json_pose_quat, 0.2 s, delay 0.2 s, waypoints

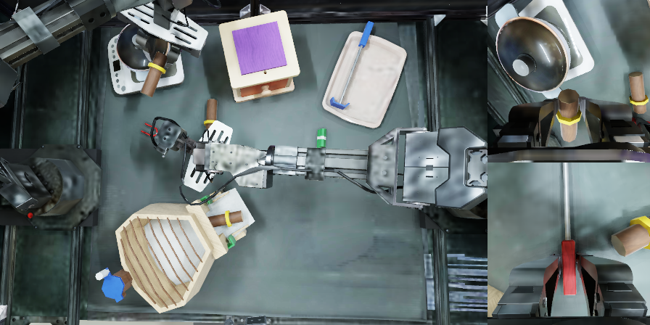R 72 116 12, 12 24 -96, 89 -46 0, 15. L 262 198 142, -13 32 -94, -35 -90 -26, 25. Camera -1 5 702, 9 3 -100, 0 -100 -3
{"right": {"position": [0.072, 0.116, 0.012], "rotation": [0.071, -0.846, -0.516, -0.114], "gripper": 0.015}, "left": {"position": [0.262, 0.198, 0.142], "rotation": [0.151, -0.970, 0.167, 0.095], "gripper": 0.025}}

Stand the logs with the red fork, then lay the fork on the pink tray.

{"right": {"position": [0.065, 0.103, 0.039], "rotation": [0.071, -0.847, -0.515, -0.109], "gripper": 0.000}, "left": {"rotation": [0.151, -0.969, 0.170, 0.093], "gripper": 0.000}}
